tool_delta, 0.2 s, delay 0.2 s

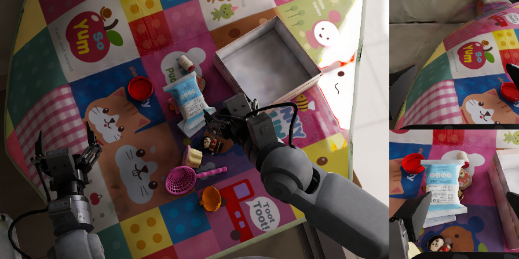R 60 1135 408, -38 61 69, 88 2 47, 84. L -277 1056 326, -20 24 95, 98 -1 21, 98. Camera 1280, 0 96 29, 100 0 0

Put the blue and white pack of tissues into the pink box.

R501477534500489499501
